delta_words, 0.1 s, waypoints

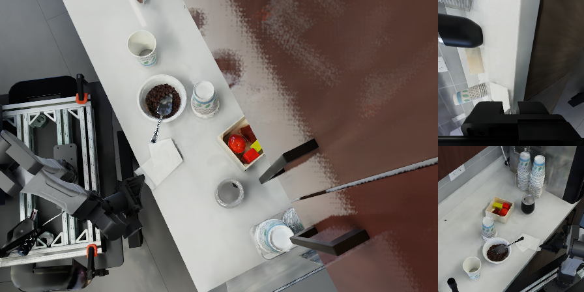R -233 1233 137, 70 58 42, -50 81 -30, 3. Camera 1246, 1 98 19, 100 -1 0

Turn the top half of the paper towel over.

R up 5 tipnear 1 tipleft 2 close 3
